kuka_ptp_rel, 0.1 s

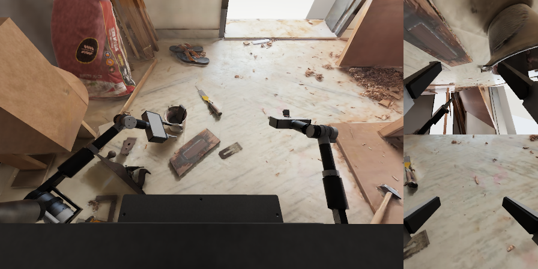R joints 108 -78 -88 -78 16 51 -6, 696 -408 201, 71 1 -70, 0 -100 -2, 82. L joints -105 -81 126 -77 -43 51 -131, 649 158 143, 29 -60 -74, 93 37 7, 73. Torso joints 38. Base. Camera 147 1 954, 51 -1 -86, 0 -100 1

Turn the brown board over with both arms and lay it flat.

R: GRIP(81.0)
L: PTP_REL {A1 1.92, A2 3.19, A3 4.15, A4 -0.59, A5 -1.19, A6 0.19, A7 1.75}
L: GRIP(72.1)
